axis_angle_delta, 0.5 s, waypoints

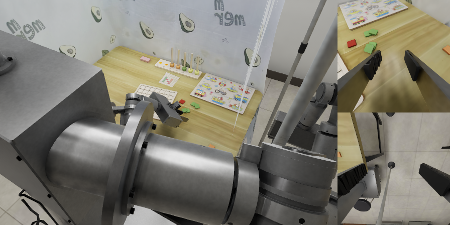R 422 -525 160, 4 2 -100, 0 -100 -2, 96. L 490 -87 60, 60 -42 -68, -57 -82 1, 42. Camera -205 -416 890, 60 35 -72, 50 -87 -1

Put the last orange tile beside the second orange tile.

left position: -9.8 -15.1 0.9; rotation: -0.12 -0.04 -0.99 31.9; gripper: 4.2
